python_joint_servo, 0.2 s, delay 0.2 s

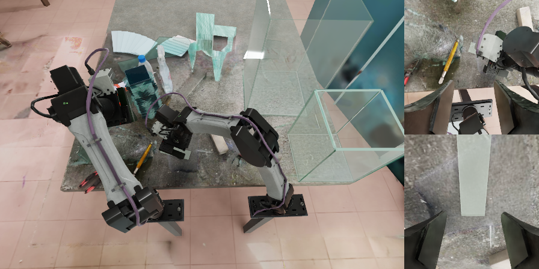R joints 56 119 90 -43 -5 -16, 239 131 50, 10 30 -95, 95 -31 0, 75. L joints 31 69 91 -81 28 18, 224 280 309, 63 -17 -76, 0 -98 22, 54. Camera -169 43 868, 50 0 -87, -4 -100 -2
right.servo_j([0.972, 2.078, 1.568, -0.754, -0.091, -0.271])
right.gripper.move(0.075)
left.servo_j([0.534, 1.206, 1.591, -1.416, 0.487, 0.311])
left.gripper.move(0.054)

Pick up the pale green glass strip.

right.servo_j([0.976, 2.102, 1.555, -0.713, -0.090, -0.268])
right.gripper.move(0.074)
